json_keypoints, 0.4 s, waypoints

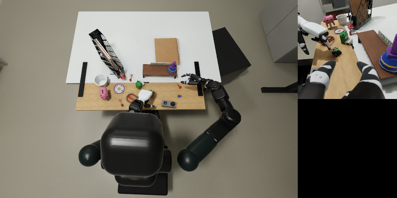R 514 -254 170, 7 92 -39, 98 -13 -14, 36, tips 8 43 211, 14 93 203, -3 55 138, -25 64 135, -47 75 136. L 397 -69 63, 6 -68 -73, 100 -2 9, 90, tips 2 21 171, 12 155 184, 25 88 133, 47 96 126, 69 107 120. Camera 31 -35 1120, 32 0 -95, 4 -100 1
{"right": {"points": [505.7, -363.8, 216.3, 486.5, -249.8, 173.6, 541.7, -257.2, 166.0], "thumb": [8.4, 42.8, 210.9], "index": [14.1, 93.2, 203.1], "middle": [-2.5, 54.6, 137.7], "ring": [-25.3, 63.6, 135.3], "little": [-47.3, 75.0, 135.5]}, "left": {"points": [390.6, 12.1, 151.0, 451.9, -70.5, 68.4, 342.7, -68.4, 58.1], "thumb": [2.1, 21.4, 170.8], "index": [12.0, 155.0, 183.6], "middle": [25.2, 88.3, 133.3], "ring": [47.0, 95.6, 126.1], "little": [68.8, 106.5, 120.3]}}

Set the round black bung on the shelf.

{"right": {"points": [406.7, -360.7, 157.7, 385.3, -249.2, 109.2, 442.4, -255.3, 104.3], "thumb": [8.3, 43.6, 210.9], "index": [14.0, 92.7, 203.0]}, "left": {"points": [390.7, 12.1, 151.0, 454.3, -70.7, 68.7, 340.2, -68.3, 57.9], "thumb": [2.2, 21.9, 171.3], "index": [12.1, 154.6, 183.7]}}
